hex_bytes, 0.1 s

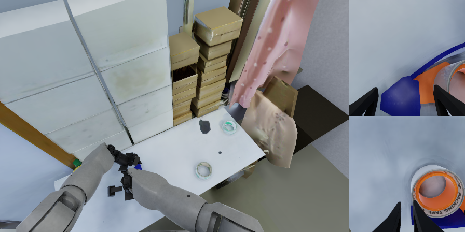R -207 931 177, -19 98 -5, -23 0 97, 14. L -198 972 311, 62 76 -16, -24 -1 -97, 64. Base. Camera 1031, 1 82 57, 100 -1 0

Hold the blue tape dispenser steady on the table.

7F07FA82A8047F57FDD557D88118247FA7FC7FD465800800800
